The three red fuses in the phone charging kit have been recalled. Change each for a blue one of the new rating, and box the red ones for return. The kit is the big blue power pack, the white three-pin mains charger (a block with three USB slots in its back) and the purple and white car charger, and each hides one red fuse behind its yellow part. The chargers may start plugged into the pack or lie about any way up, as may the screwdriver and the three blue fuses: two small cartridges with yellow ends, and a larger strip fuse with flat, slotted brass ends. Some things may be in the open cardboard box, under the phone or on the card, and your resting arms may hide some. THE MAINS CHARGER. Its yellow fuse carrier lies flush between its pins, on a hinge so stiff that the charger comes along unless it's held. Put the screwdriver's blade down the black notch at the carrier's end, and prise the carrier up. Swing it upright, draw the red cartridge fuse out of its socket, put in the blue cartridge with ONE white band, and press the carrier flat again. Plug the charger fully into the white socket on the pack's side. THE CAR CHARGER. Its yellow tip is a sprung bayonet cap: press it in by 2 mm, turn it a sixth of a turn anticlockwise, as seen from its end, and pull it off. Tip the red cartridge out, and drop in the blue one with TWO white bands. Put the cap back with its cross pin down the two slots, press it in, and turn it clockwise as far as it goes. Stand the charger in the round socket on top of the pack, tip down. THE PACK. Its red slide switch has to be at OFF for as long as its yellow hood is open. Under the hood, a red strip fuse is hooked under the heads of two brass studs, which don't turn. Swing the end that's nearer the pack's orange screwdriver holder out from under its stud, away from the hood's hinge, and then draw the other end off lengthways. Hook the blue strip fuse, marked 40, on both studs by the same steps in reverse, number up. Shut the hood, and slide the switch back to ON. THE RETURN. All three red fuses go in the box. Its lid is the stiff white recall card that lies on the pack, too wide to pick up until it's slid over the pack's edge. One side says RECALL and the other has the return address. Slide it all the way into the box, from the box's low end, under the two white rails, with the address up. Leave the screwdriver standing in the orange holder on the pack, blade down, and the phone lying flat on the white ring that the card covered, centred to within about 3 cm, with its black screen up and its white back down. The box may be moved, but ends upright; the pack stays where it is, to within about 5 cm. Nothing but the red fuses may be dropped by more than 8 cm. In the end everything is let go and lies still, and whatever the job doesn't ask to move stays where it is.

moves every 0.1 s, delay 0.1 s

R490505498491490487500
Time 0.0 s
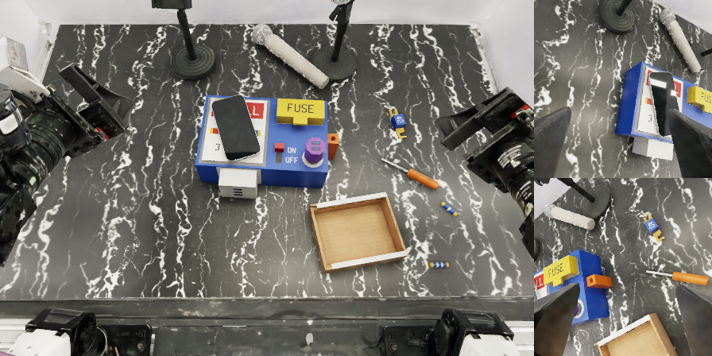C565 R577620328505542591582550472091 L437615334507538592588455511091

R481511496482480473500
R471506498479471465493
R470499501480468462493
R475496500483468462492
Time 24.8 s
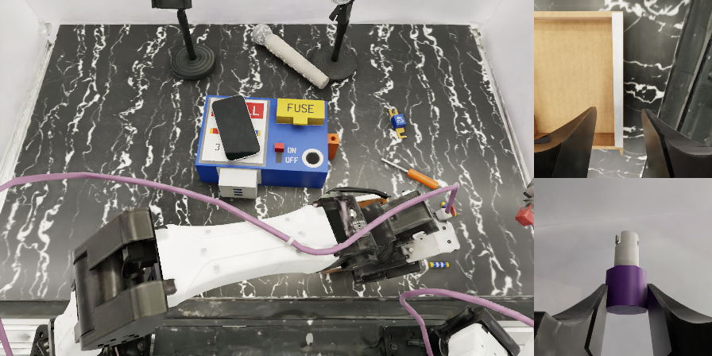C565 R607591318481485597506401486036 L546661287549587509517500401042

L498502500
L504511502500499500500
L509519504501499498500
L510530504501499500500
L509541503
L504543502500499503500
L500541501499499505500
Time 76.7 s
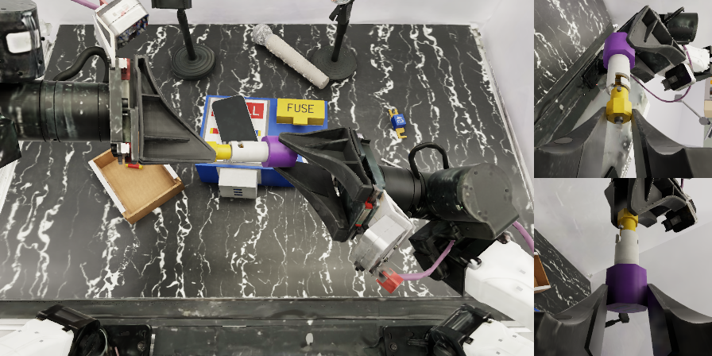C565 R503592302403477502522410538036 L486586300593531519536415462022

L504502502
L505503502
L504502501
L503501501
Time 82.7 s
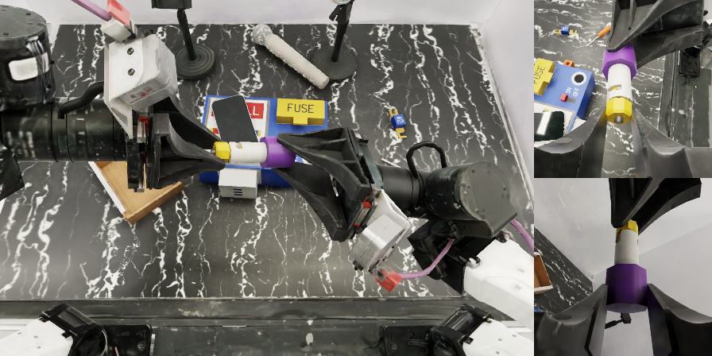C565 R502592302403477501521411539036 L489587300594530517518497402022

R502499501 L497496498
L497497499
L498498500
R501502502 L498500501
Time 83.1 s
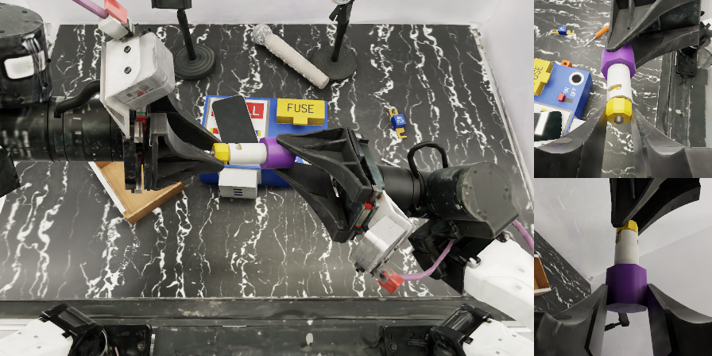C565 R502591301403477500521410538036 L489587299594530516518496402022

R501502502 L498500502
R501502502 L498500502
R501502502 L498502498500500502522
R501502502 L498505494499502502522
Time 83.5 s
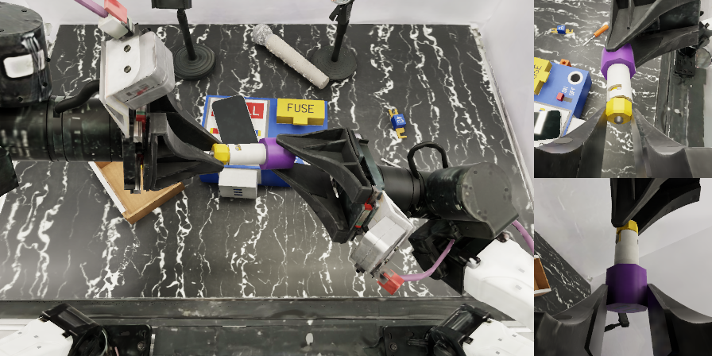C565 R502591301403477500521410538036 L488587299594530516518495402022

R501502503 L487501491499503502520
R501503503 L479497489500504501500
R501515512495506496490 L472487493503502499500
R501527520491509492490 L472481492505502497500
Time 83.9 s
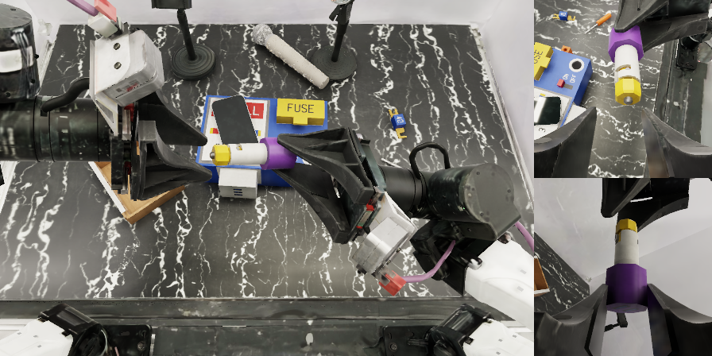C565 R502591301403476500522410538036 L482587300592535520524493403042

R510529530485518483490 L483485490505504497500
R519528537481525474490 L494491488504507497500
R526520538480528466490 L504497487502509497500
R530519537480528460490 L506498490502508497500
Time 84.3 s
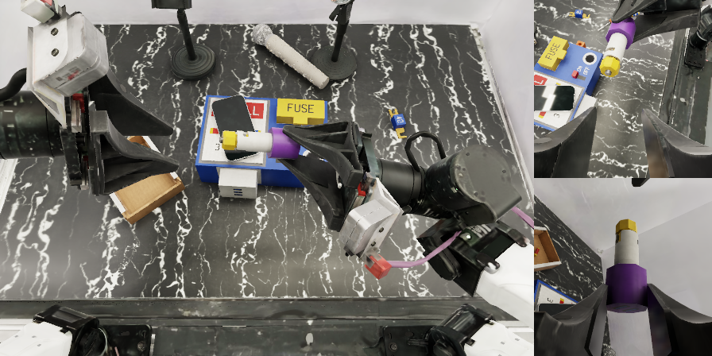C565 R506592309402492521516411543036 L476584299591534523526495404042

R531533535477524452490 L506497492502507497500
R533548534474522446490 L506497493502507497500
R533552530475517443490 L505498494502506498500
R534548524477512442490 L504499496502504498500
